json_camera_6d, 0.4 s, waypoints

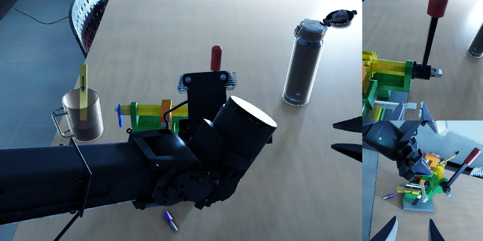R 213 21 495, -91 -5 42, 25 -86 43, 27. L 44 7 597, 4 -33 94, 100 -6 -6, 15. Camera 600, 0 -76 -65
{"right": {"position": [0.213, 0.021, 0.495], "rotation": [-0.339, -0.499, -0.797, 0.253, -0.865, 0.434], "gripper": 0.027}, "left": {"position": [0.044, 0.007, 0.597], "rotation": [-0.073, -0.944, -0.322, 0.997, -0.057, -0.059], "gripper": 0.015}}

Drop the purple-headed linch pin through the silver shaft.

{"right": {"position": [0.213, 0.020, 0.495], "rotation": [-0.340, -0.497, -0.798, 0.252, -0.866, 0.432], "gripper": 0.028}, "left": {"position": [-0.001, 0.107, 0.597], "rotation": [-0.379, -0.922, 0.084, 0.923, -0.383, -0.033], "gripper": 0.019}}
